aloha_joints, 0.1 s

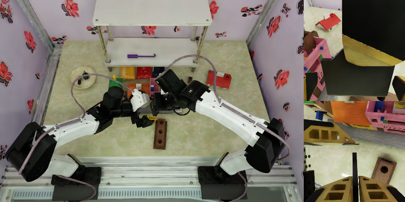R joints 48 83 74 -49 -3 39, 241 -32 203, 32 42 -85, 23 -91 -36, 5. L joints -41 79 36 18 33 14, 239 -9 173, 25 -90 -36, -96 -27 0, 88. Camera -166 -4 952, 49 -1 -87, -1 -100 0
[-0.708, 1.372, 0.628, 0.321, 0.580, 0.240, 0.95, 0.830, 1.443, 1.289, -0.861, -0.045, 0.678, 0.05]

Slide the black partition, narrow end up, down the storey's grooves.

[-0.664, 1.169, 0.543, 0.201, 0.585, 0.273, 0.95, 0.820, 1.469, 1.337, -0.895, -0.032, 0.670, 0.00]
